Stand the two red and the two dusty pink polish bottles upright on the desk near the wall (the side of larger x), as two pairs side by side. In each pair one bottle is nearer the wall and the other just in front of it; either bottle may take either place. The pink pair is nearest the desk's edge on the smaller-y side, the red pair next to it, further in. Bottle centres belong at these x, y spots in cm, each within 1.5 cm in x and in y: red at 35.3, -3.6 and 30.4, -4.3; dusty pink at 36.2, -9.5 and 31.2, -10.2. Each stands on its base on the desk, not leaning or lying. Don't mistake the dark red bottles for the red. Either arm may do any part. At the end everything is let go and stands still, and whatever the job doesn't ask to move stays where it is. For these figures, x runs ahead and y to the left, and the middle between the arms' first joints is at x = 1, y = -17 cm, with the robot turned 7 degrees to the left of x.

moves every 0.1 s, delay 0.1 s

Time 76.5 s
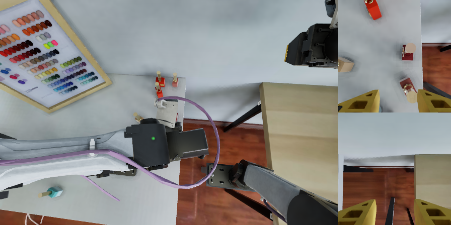C572 R567576307503588547600501491033 L488624279501585553600504491033

L509494487497499497500
L509494488497499497500
L509494489497499497500
L509494489497500497500
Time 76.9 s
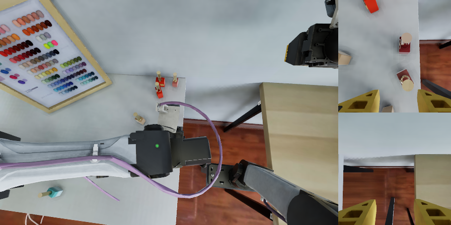C572 R567576307503588547600501491033 L489624276502586551600504491033

L508494490497500497500
L507494493497499497500
L506493495498499497500
L506493496498499498500
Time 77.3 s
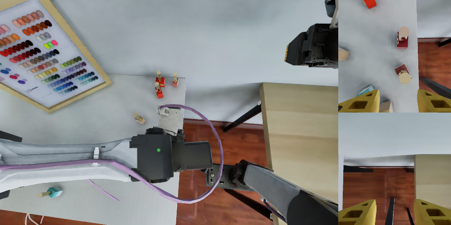C572 R567576307503588547600501491033 L490624275502586550600503491033

L506493496
L507493497
L505495497
L502498498
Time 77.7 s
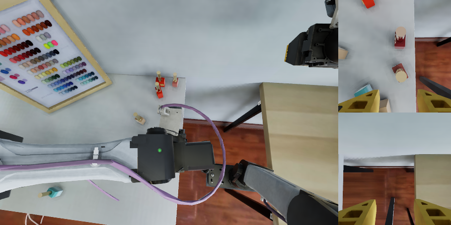C572 R567576307503588547600501491033 L491623274503587550600501491033

hold
hold
hold
hold
